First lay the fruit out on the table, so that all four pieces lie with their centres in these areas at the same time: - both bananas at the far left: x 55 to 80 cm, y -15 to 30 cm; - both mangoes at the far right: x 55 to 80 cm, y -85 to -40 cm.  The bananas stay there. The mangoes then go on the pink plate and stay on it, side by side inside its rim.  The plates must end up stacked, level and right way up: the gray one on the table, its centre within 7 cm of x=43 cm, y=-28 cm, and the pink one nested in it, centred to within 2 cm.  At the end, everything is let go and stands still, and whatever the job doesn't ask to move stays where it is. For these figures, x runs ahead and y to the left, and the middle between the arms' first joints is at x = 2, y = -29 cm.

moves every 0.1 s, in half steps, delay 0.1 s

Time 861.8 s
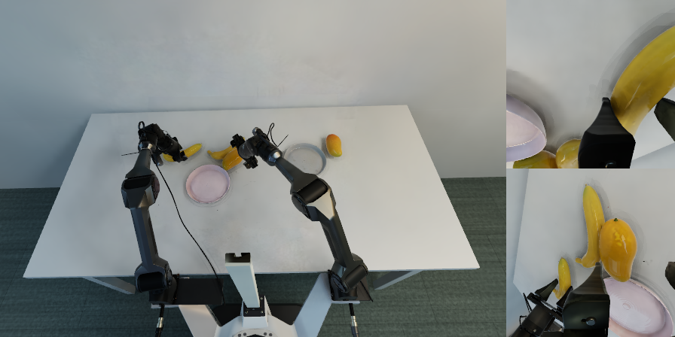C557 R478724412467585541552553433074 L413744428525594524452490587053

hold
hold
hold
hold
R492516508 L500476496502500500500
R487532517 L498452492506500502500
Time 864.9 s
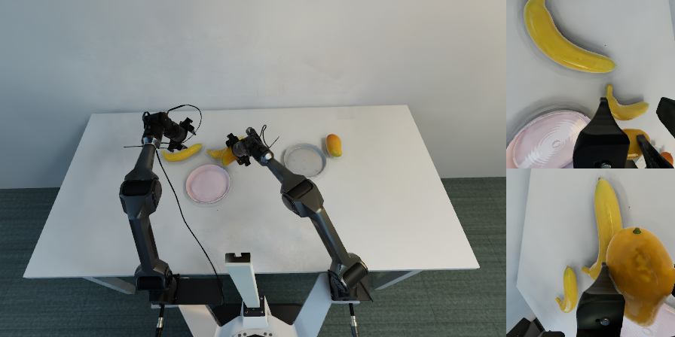C557 R471732421465582545550557435060 L427716425521590538555457572057

R500466500504500504490 L504494500
R500472500 L502496500
R500478498
R500484500
R500488500
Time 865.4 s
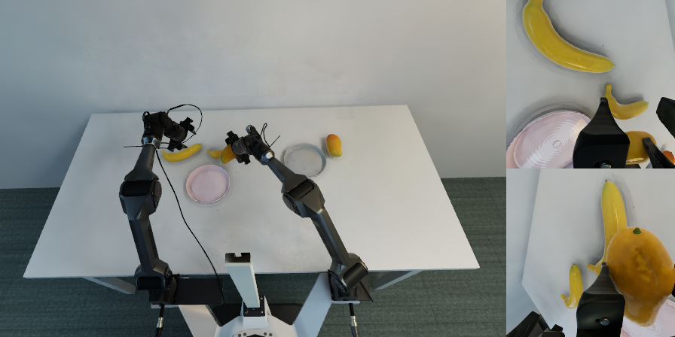C557 R470729422464581546550559436060 L427716426521590539556456570057

R500488500
R500488498
R500490498
R500492500
hold
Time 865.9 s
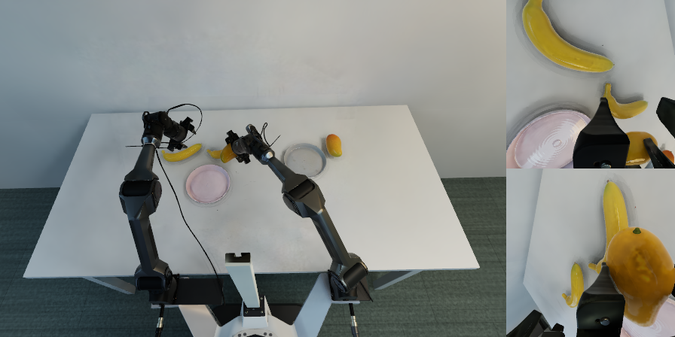C557 R470727422464581547550559436060 L427715425521590539556456570057

hold
hold
R518488507
R539474518500502498490
R559462527
R574456536
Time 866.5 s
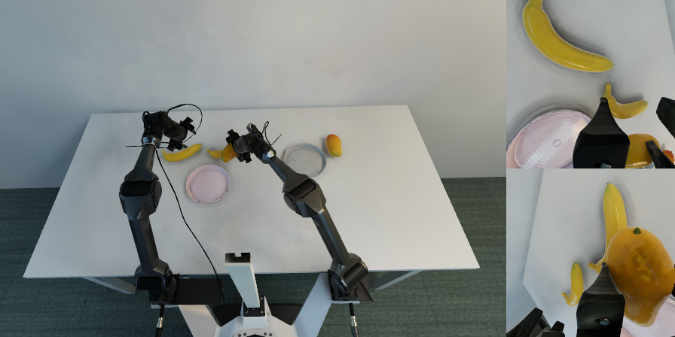C557 R472726422464581546551558436060 L427715425521590539556457570057

R580456540502504498490
R582458540
R580466538500504498490
R582470536
R584476536500504498490
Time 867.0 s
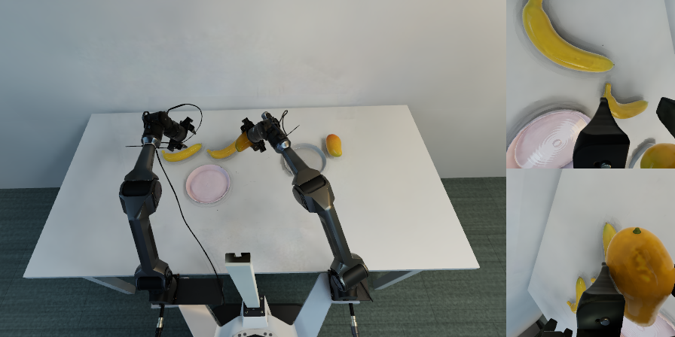C557 R488718429466582547550558435060 L427715425521590539556457570057

R584484536
R586486534502502498490
R586494534502502498490
R588500532
R588500530500504498490
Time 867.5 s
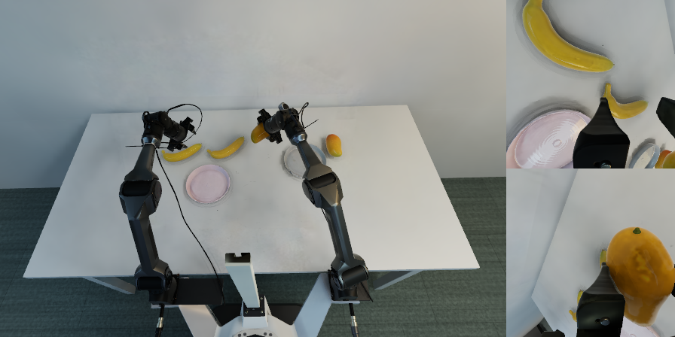C557 R503714435467582548550558435060 L427715425521590539556457570057

R587500528
R587500528502504498490
R589504526
R591508524502504498490
R591508520
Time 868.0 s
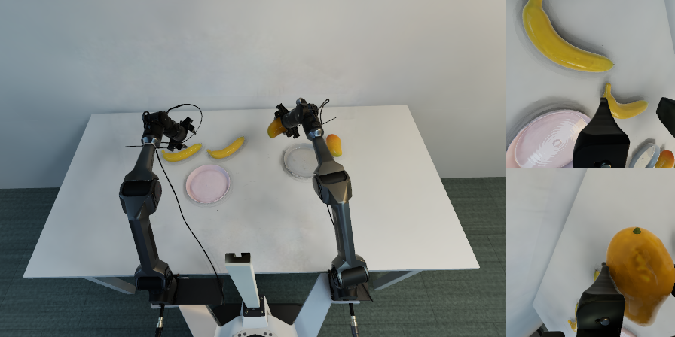C557 R520713441469582549549558435060 L427715425521590539556457570057

R591510518
R591508514502504500490
R593508511
R593510509502504498490
R593504511
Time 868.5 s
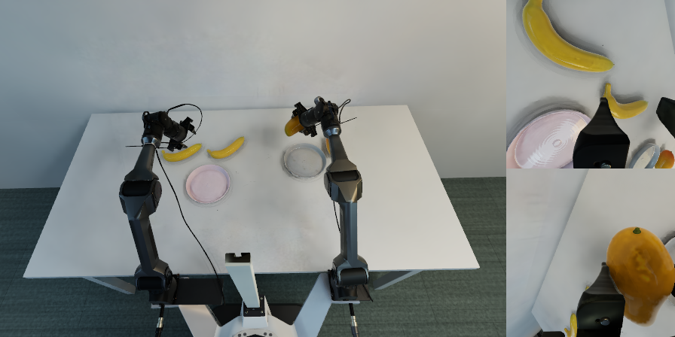C557 R538714443470582549548557434060 L427715425521590539556457570057

R592504507504504500490
R592504503
R594506499502504500490 L512504503504514506500
R594504499504506500490 L522506505509530512500
R592504495504506500490 L530508509513540515500
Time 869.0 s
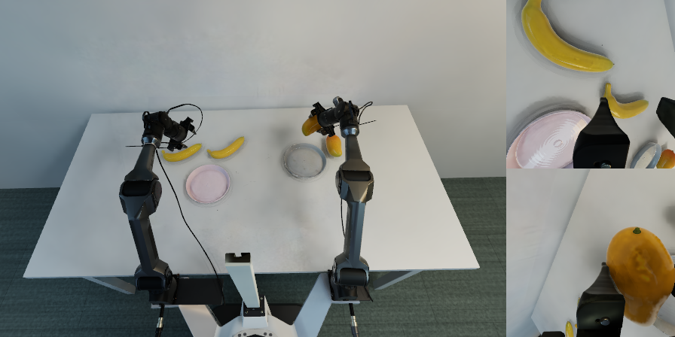C557 R558715444472581551547558434060 L428715425521590539559457568057

R592506493504506500490 L535508510515544515500
R592506493504504500490 L537510512515546515500
R592506493504504500490 L539510512515546515500
R592508489504506500490 L539510512517546515500
R591516485 L539506512519544515500
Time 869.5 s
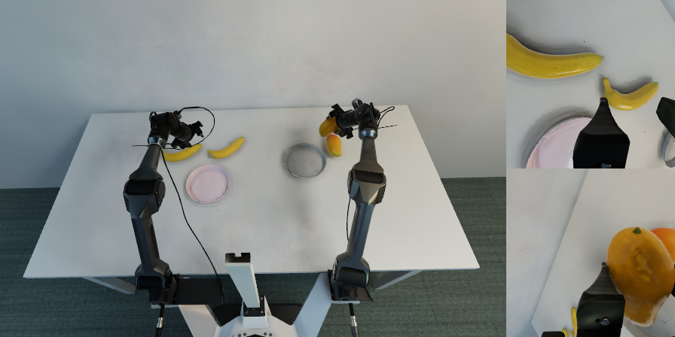C557 R576716442473580554545559434060 L434718426524589538581460542057

R589524484 L539506512519544515500
R589524484502504500490 L539508510517544515500
R585536482500504502490 L538512508515544515500
R583546480498506502490 L539510510517544515500
R581556482498506504490 L539506512519544515500
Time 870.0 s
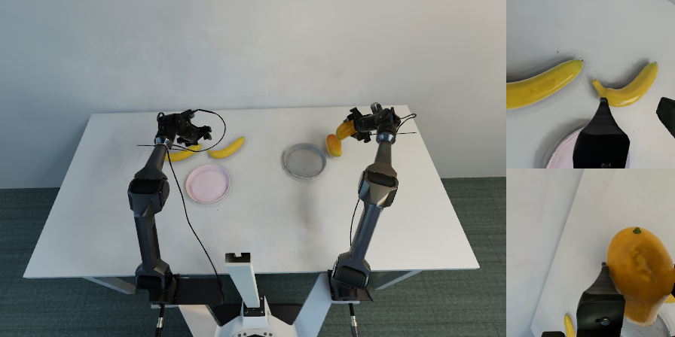C557 R593718439475579556544561434060 L441719428527588539594466510057

R579560484498506504490 L539504512521544515500
R574568488498506504490 L539504510521544515500
R570572489496506504490 L539506510521544515500
R554578491494504504490 L540506508519544515500
R540580496494504504490 L540508508519544513500
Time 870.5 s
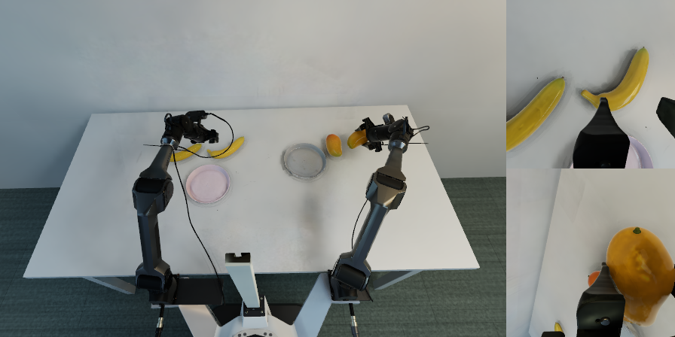C557 R607730435474580554541560431060 L448721429531587540594477476057

R524564499494502504490 L540506508521544513500
R514550503 L540506508521544513500
R510528504 L540508508521544515500
R510512504 L542512508521542515500
R512506503502504502515 L542518508521542513500
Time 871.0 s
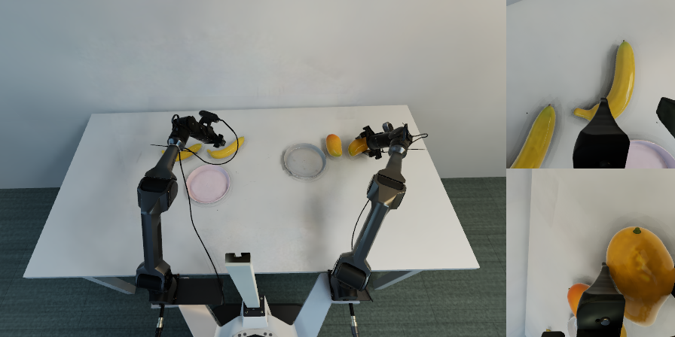C557 R609741434472582551540558429060 L456723429535585539583491445057

R512506503500504502515 L541522510519538511500
R512504503500504500512 L532518508514530509500
R510506502 L522518509508518506500
R506510498 L514516509504510502500
R506508498 L510518509
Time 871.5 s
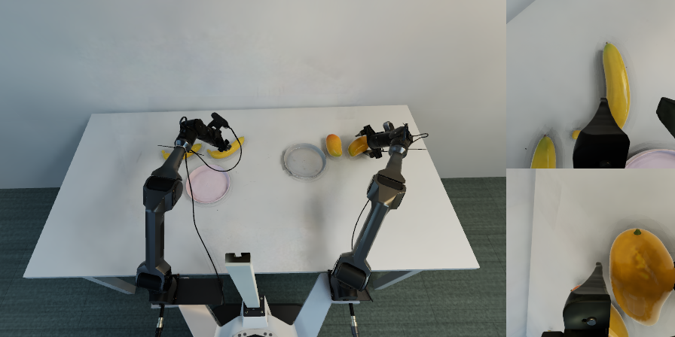C557 R610740435473581552539558429073 L462728430538585537569501427057

R504504498 L510518505
L510516505502502500500
L510514505
L510518505500504500500
L508512506
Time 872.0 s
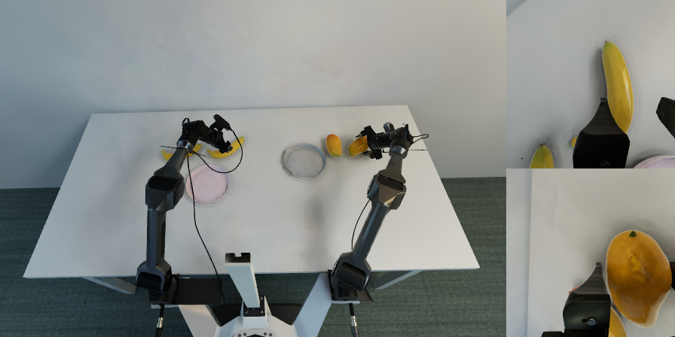C557 R611741435473581551538558428073 L463732431538585536567502426057

L506506504
L506502500
L506500498
L506500498
L506500498
L504500498
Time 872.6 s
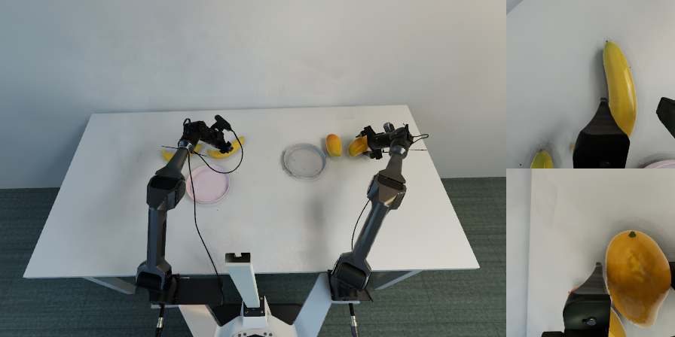C557 R611741435473581551538558428073 L463733432538585536566502425057

hold
hold
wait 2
R507482488502502500500 L504516504
R515464475502504500500 L508534506496500500500
R522446467504506500500 L510550509494500500500
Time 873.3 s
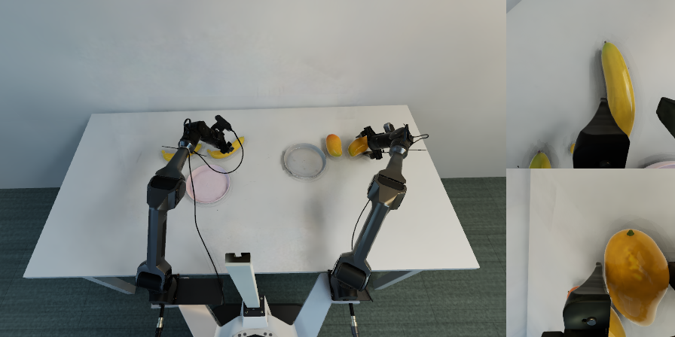C557 R611741434473582551538558428073 L464733431539585536566502425057

R526434463504508498500 L513556511494500500500
R518432459504508498500 L511548511
R510434457502506496500 L508540510498502500500
R494440454500502494493 L504524508
R482446453496498490493 L502510508
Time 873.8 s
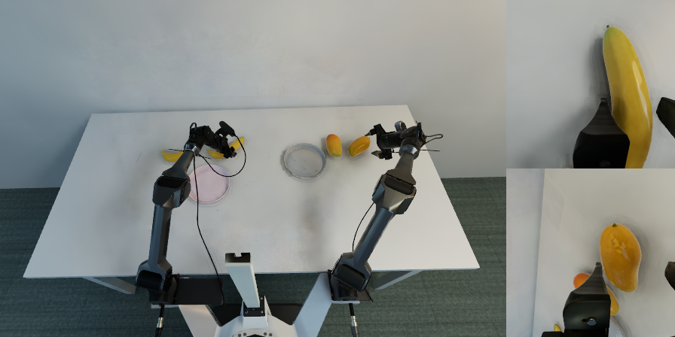C557 R614728425477581553535558426072 L466745432538587531565499424057

R468454452491492486482 L502502508502498500460
R456462452489488485485 L500498508502498500460
R445468451487484483479 L500496508502498500460
R437474449485482483486 L500498506502500500462
R439476449485482483480 L498496504502500500462
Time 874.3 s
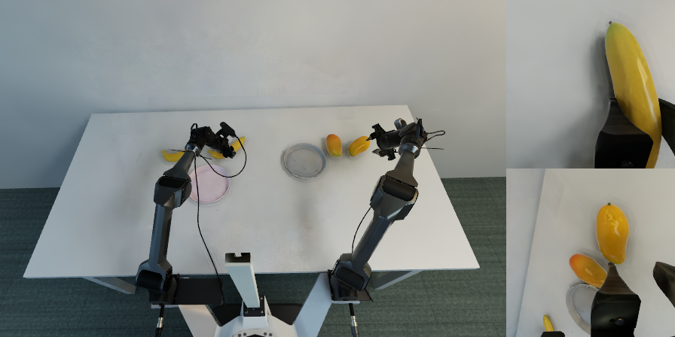C557 R609718415483586548545550426043 L466746433539587531565499424038

R445478449485482485486 L498498504500500500462
R462486464490488491493 L498482504504498500490
R479496479494492496500 L498468502
R490502491 L498454500506498500490
R492504492 L498446500508500500490
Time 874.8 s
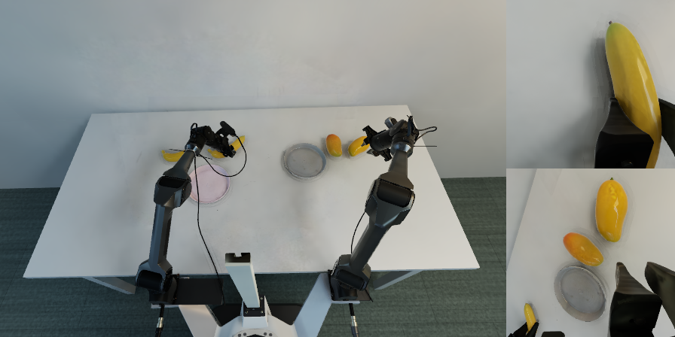C557 R601713409487590542555542428026 L466745433539586532565499424038

R492504494 L498446498508500500490
R492504494 L498464498
R492502496 L498474496504500500490
R494500496 L498478496
L498476496
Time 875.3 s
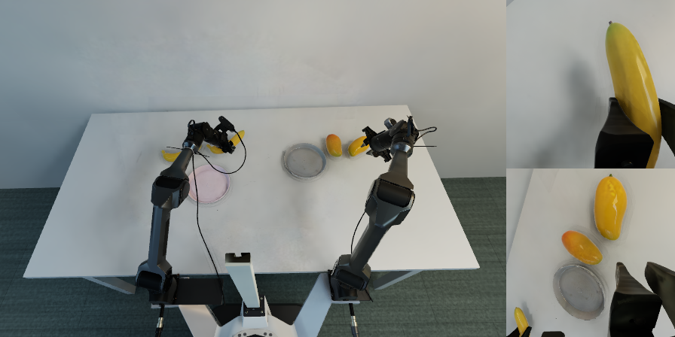C557 R601714408486590541555541428026 L467737434540585536565502424038

L498474498504500500490
L498472498
L498470498504500500490
L498476498
L498482498
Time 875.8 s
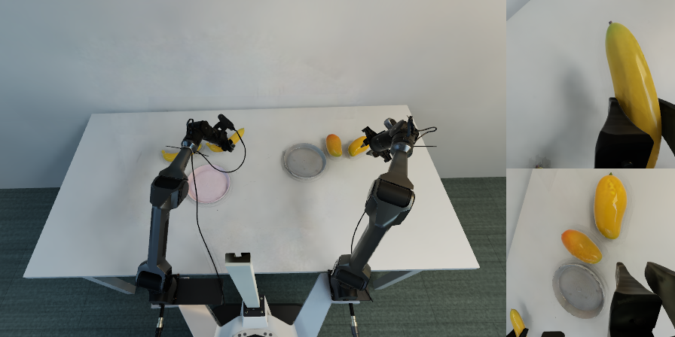C557 R601714408486590541556541428026 L467733434540584537565503424038

L498486498
L498488498
L498486500
L498490500
L498494500
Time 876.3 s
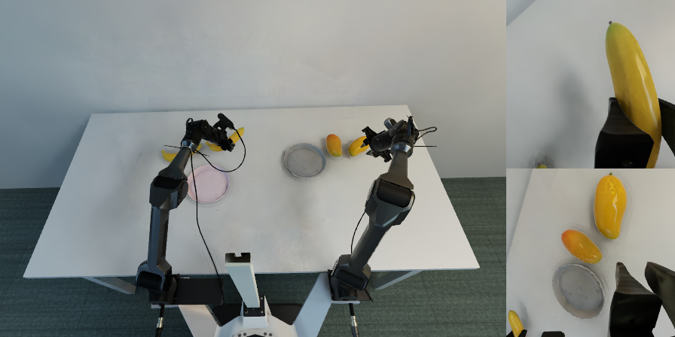C557 R601714408486590541556541428026 L467732434540584537565503424038

hold
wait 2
L486502505500484500490
L472506509498470500490
L461510514496458498490
L455514516496454498490
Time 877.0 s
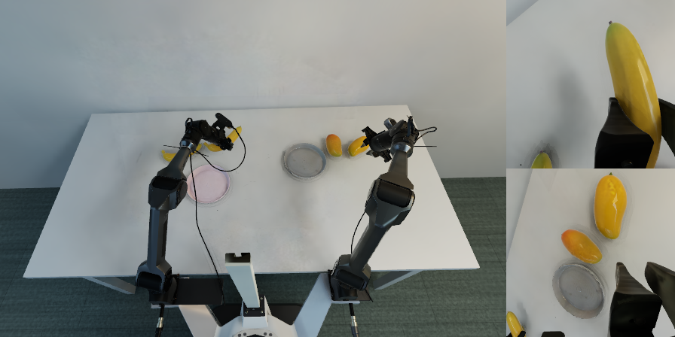C557 R601714408486590541556541428026 L464731434536584540572503430038

L453516516496452496490
L451514516498450496490
L449516519500450496490
L447516519502450496490
R480510499500492500500 L447524519502450494490
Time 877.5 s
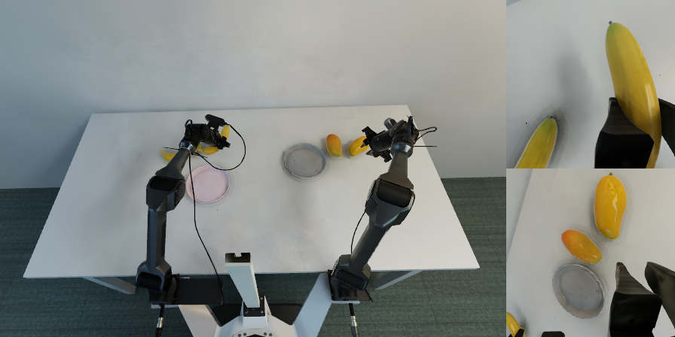C557 R601714408486590541556541428026 L455734436522585547591500458038

R458520498500484500500 L447530519502450494490
R440528497500478500500 L455544516498458496490
R432530499504474502500 L461556514496468498490
R430530501506474502500 L472560509494480500490
R430530501506474502500 L480558507494490502490
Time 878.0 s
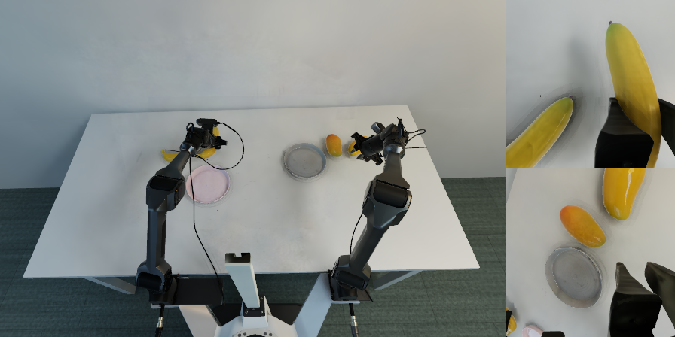C557 R590719405480591536565539435026 L448739437510586550599497485038

R432532499506474502500 L486540507
R436532499504476502500 L490522508
R458520502504484502500 L490512508
R466520504504488502500 L490508508502498500518
R468522506504488502500 L490510506502498500518
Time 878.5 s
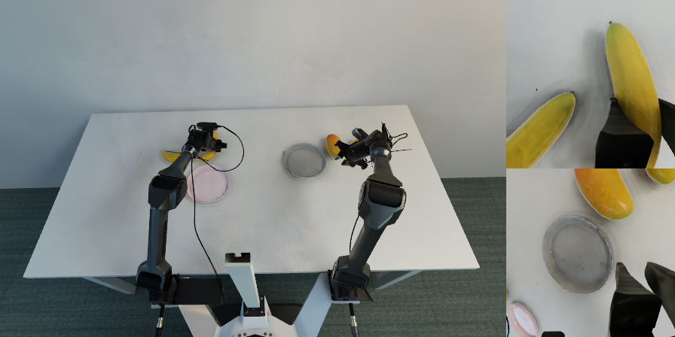C557 R577726403473591532575541448026 L447744437508587548599498488039

R470526505502490502500 L490510506502498500515
R476520507502492502500 L492510506
R482522509 L494510502
R486526509498498504500 L498508498
R491528510
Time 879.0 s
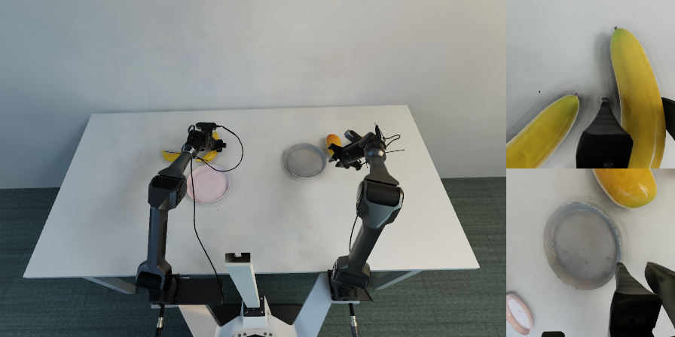C557 R572729403470590530579541455026 L446745438508587549599498488055

R493528510496500502500
R493524510
R493522510498500502500
R495520512
R497516512
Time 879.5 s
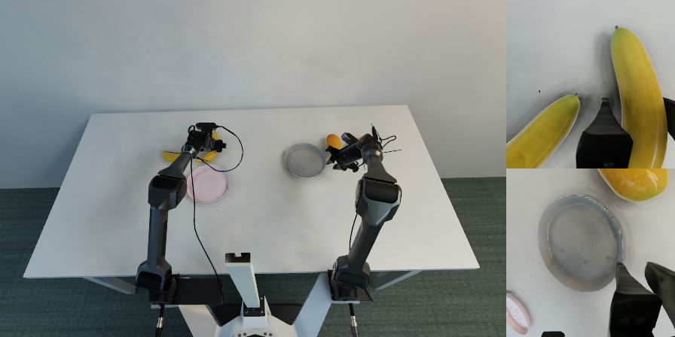C557 R570733403468591527579541455026 L446745438507587549599498489055

R501510512
R501506512
R501504512
R501506512
R503504512
R502504510
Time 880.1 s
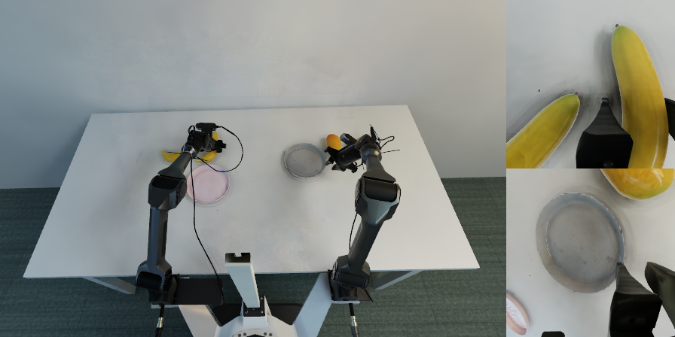C557 R570734403468591527579541455026 L446746438507587549599498489055

R500500508
R500498506
hold
hold
hold
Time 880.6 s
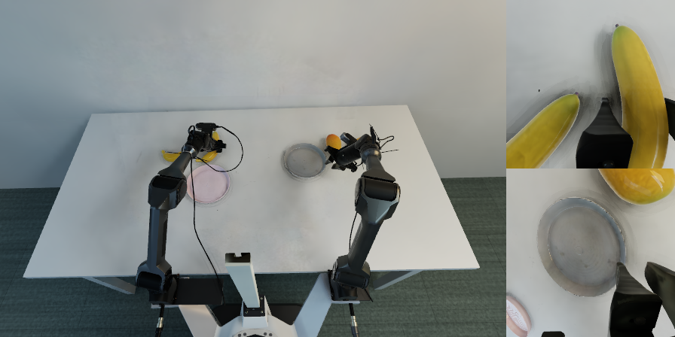C557 R570734404468591528579541454026 L446746438507587549599498489055

hold
R490524504494496502500 L500476496504502500500
R480548509490494504500 L498452490506502500500
R474560509488492505500 L495434482508504500500
R472562507488492505500 L493426478510506502500
R480540505492494502500 L486436463508514510500
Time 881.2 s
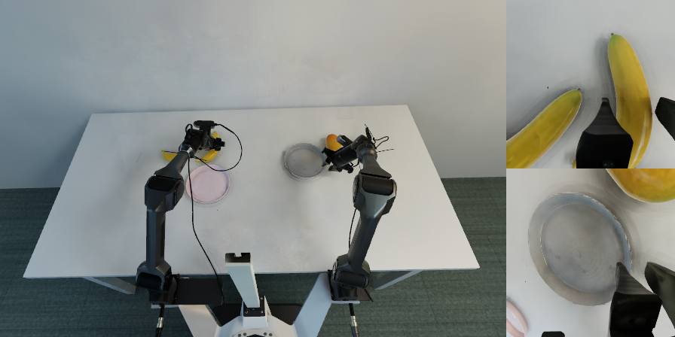C557 R567742406466591523579541454026 L445738436508585551599498488055

R490520502 L480450451505522518500
R494506502498498500474 L475466439503530526494
R500500500498498500474 L471474435502534532494
R500500498498500500489 L469480433502536534493
R500500496 L469482433502536534500
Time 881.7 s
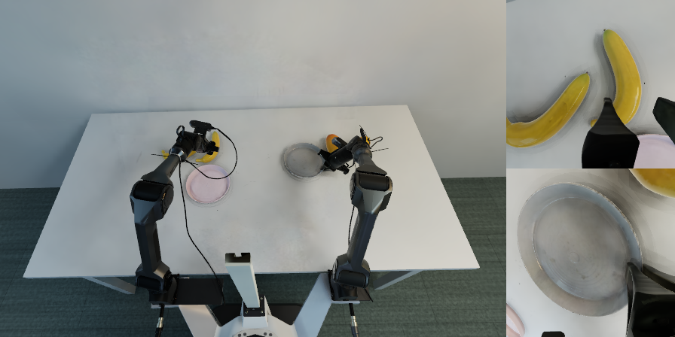C557 R565746407465591520580540455003 L441728424505585553595511472048

R500500496 L471482431502538534495
R500500496 L471482431500538534500
R500482496502500498498 L473484431498538534494
R500464498508500498498 L473484431498538532500
R500442498512500497498 L472484429498538532495
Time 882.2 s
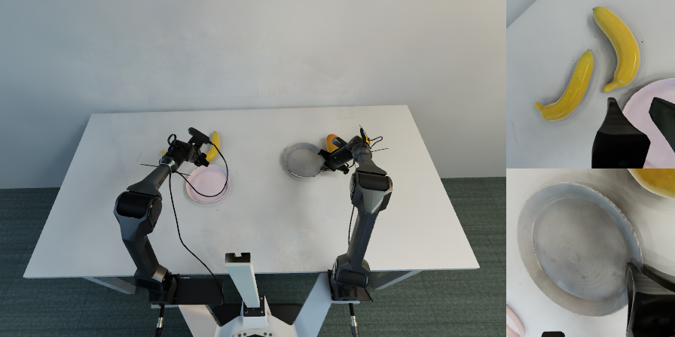C557 R565745407465592520580540455003 L434723410499585552581531450040

R500428498516498497498 L470484429496538532500
R500446496512498497498 L470484429496538534494
R500470496506500498498 L470484429494538534500
R500490494 L479494449493526524500
R500496494 L482496453493524520500
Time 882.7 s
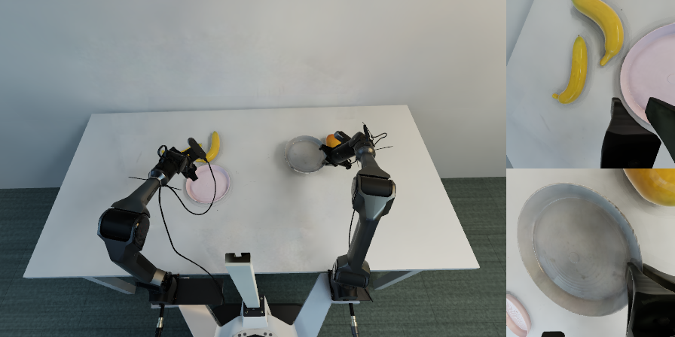C557 R565736408467590527581542458003 L429718397495585552559545433032

R500496494 L482498455493522520500
R498494494 L480496453491522520500
R500494496 L484500463493516516500
R500496498 L486500469493514514493
L489502473493512512493
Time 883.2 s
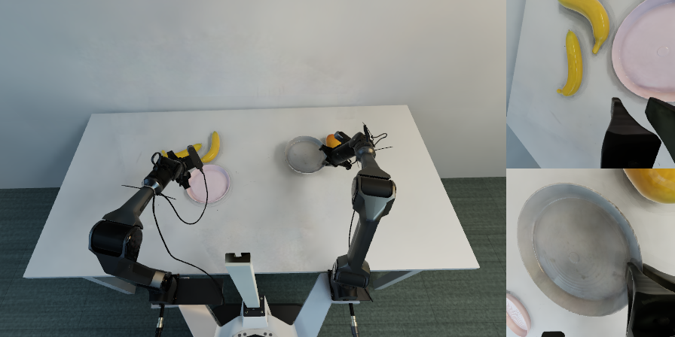C557 R565736407467591527581542458003 L425716389493585552542550424030

L489502475493512512500
L491504474493510510500
L491504476495510510500
L491504476495510510500
L491504478495510510500
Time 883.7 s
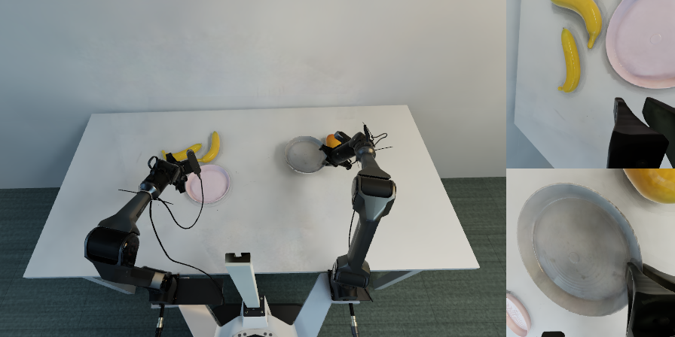C557 R565735407467591527581542458003 L423714385491585551533551421025

L493504482494508506500
L495506488494504504500
L498508490494502502500
L498508492494500502500
L498508492494500502500
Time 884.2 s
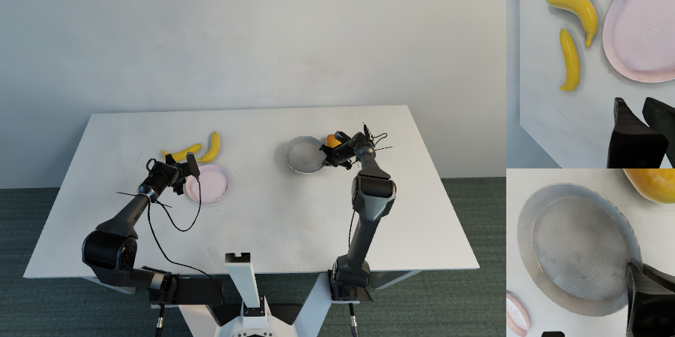C557 R565735407467591527581542458003 L423714383491585552529552419025

L498508492494500502500
L500506494
L500506496
L502504498
hold
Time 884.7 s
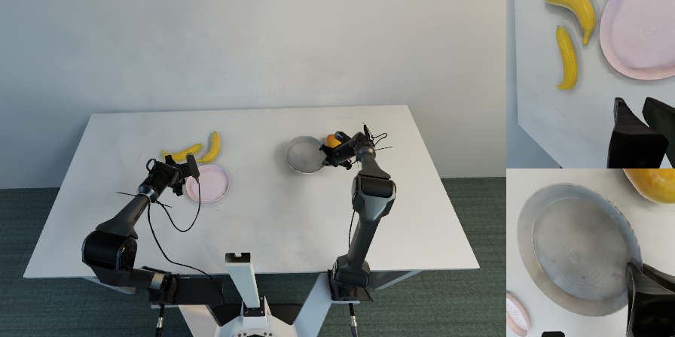C557 R565735407467591527581542458003 L422714382490586550528551418025

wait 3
R476498499500494500498
R452496498500490500498
R430494495500486500498
R418494494500484500498
R418494492500484500498
R419494490500484500498
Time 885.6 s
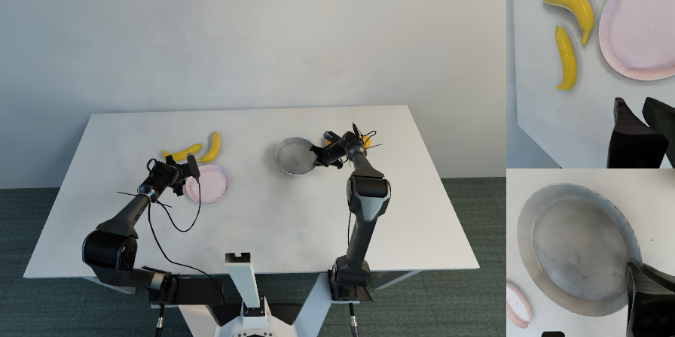C557 R554735406465591524584542465003 L422715382490586550528550418025

R421496488500484500498
R421498486500484500498
R423500484500484500498
R423500482500484500498
R425502482502484500498
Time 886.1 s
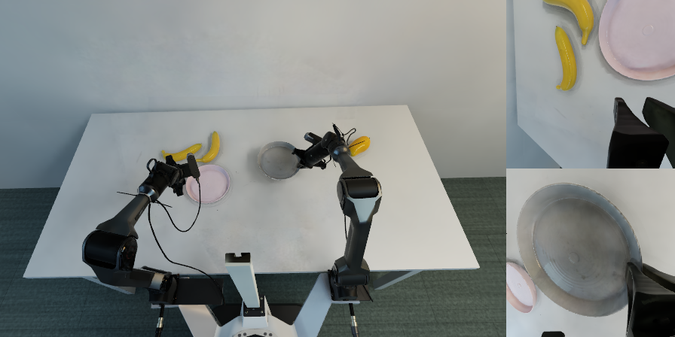C557 R537734402462591518587542475003 L422715382490586549528550418025

R425502480502486500498
R425504478502486500498
R425504478504486500498
R429514477502486500498 L517508489502506498500
R433522477500486500498 L535514476504512498500
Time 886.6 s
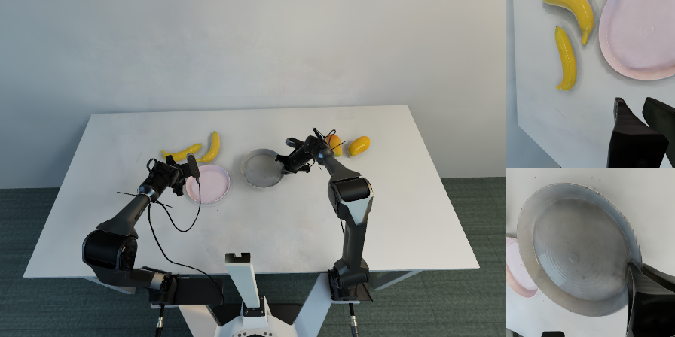C557 R520735396460591512590542486003 L423715382490586549528550418025

R453540484496492498498 L550520465508518498500
R470560491492496496498 L556516463512522495500
R488562499490500496498 L558514461514524495500
R496554502490502496498 L556514459514524495500
R498532506 L554518457512524495500
